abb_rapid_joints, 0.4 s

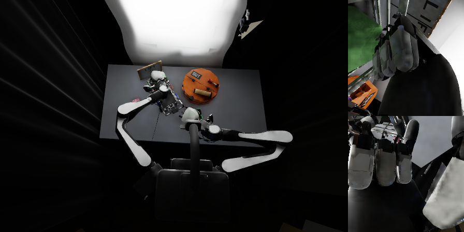R joints -20 -50 14 -77 -33 -13, 282 -57 170, 0 0 -100, -64 -77 0, 49, tips 30 112 76, 32 38 82, 25 75 10, 40 75 -2, 55 74 -17. L joints 24 -86 86 78 54 -22, 564 184 60, 13 -34 -93, 96 28 3, 79, tips 29 -128 72, 32 -23 77, 16 -73 11, 30 -72 -4, 44 -72 -18. Camera -34 59 1192, 31 0 -95, 5 -100 2
T_ROB_R: MoveAbsJ [-20.0,-49.9,13.9,-76.9,-33.4,-12.6], vmax, fine, tool0;
T_ROB_R: g_MoveTo 48.9;
T_ROB_R: Set_thumb [29.7,112.4,75.9];
T_ROB_R: Set_index [32.4,38.5,82.3];
T_ROB_R: Set_middle [24.8,74.9,9.9];
T_ROB_R: Set_ring [40.1,74.7,-1.7];
T_ROB_R: Set_little [55.0,74.2,-17.5];
T_ROB_L: MoveAbsJ [24.1,-86.2,86.4,78.0,54.0,-21.7], vmax, fine, tool0;
T_ROB_L: g_MoveTo 78.7;
T_ROB_L: Set_thumb [29.2,-127.5,72.3];
T_ROB_L: Set_index [32.2,-22.8,77.2];
T_ROB_L: Set_middle [16.3,-72.8,11.0];
T_ROB_L: Set_ring [30.5,-72.4,-3.5];
T_ROB_L: Set_little [44.0,-71.9,-17.7];

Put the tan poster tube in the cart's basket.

T_ROB_R: MoveAbsJ [-17.9,-51.6,20.2,-74.5,-40.0,-7.8], vmax, fine, tool0;
T_ROB_R: g_MoveTo 47.7;
T_ROB_R: Set_thumb [29.8,111.6,75.8];
T_ROB_R: Set_index [32.5,39.1,82.2];
T_ROB_L: MoveAbsJ [20.4,-83.7,83.1,75.7,55.7,-17.5], vmax, fine, tool0;
T_ROB_L: g_MoveTo 84.2;
T_ROB_L: Set_thumb [29.3,-127.3,72.3];
T_ROB_L: Set_index [32.2,-23.0,77.1];
